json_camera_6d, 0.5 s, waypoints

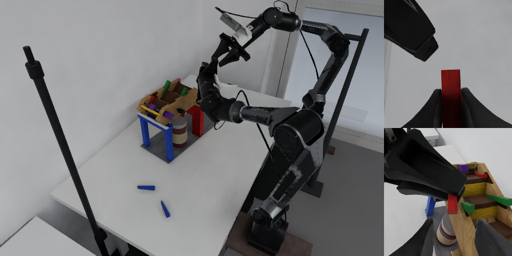R 93 -234 933, -77 64 3, -54 -67 50, 32. L 41 -204 914, -9 -68 73, -30 71 63, 13. Camera 775, 0 -78 -63
{"right": {"position": [0.093, -0.234, 0.933], "rotation": [-0.337, -0.374, -0.864, -0.540, -0.675, 0.503], "gripper": 0.032}, "left": {"position": [0.041, -0.204, 0.914], "rotation": [0.948, 0.165, 0.271, -0.305, 0.712, 0.633], "gripper": 0.013}}

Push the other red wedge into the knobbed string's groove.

{"right": {"position": [0.064, -0.208, 0.936], "rotation": [-0.340, -0.379, -0.861, -0.540, -0.670, 0.509], "gripper": 0.032}, "left": {"position": [0.041, -0.204, 0.914], "rotation": [0.948, 0.165, 0.271, -0.305, 0.711, 0.634], "gripper": 0.000}}
